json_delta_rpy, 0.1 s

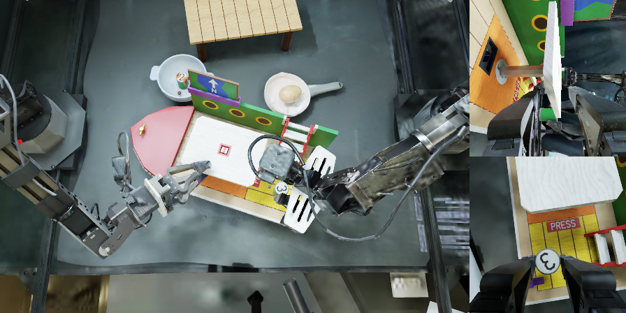R -167 -80 133, 19 39 -90, 89 -45 -1, 27. L -130 76 149, 65 -74 -13, 8 -10 99, 31. Camera -313 20 825, 30 -1 -95, 0 -100 1

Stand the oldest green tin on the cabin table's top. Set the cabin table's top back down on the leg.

{"right": {"position": {"x": -0.2, "y": 0.5, "z": 2.9}, "rotation": {"roll": -0.1, "pitch": -0.1, "yaw": 0.0}, "grip": 0.25}, "left": {"grip": 0.51}}
